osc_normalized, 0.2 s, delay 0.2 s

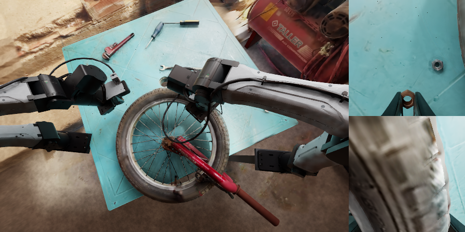R 158 -111 92, 11 -7 -99, 76 -64 13, 60. L 175 209 58, 27 -34 -90, -84 -54 -5, 13. Camera -11 -49 625, 24 7 -97, 9 -99 -5

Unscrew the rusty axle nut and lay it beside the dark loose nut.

[0.000, 0.000, 0.000, 0.000, 0.000, 0.000, 0.06, -0.001, -0.005, -0.052, 0.015, 0.016, -0.021, 1.00]
